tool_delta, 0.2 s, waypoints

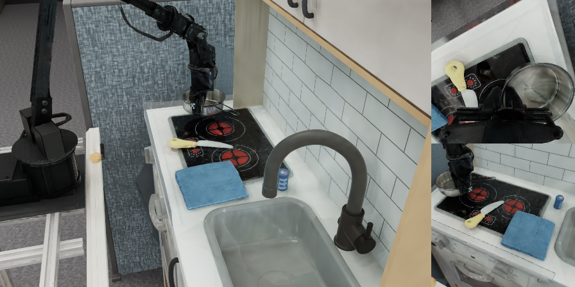R -35 436 811, 0 100 0, 21 0 98, 6. Camera 553, 0 54 84, 100 0 0

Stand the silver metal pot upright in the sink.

R500498500498497501494
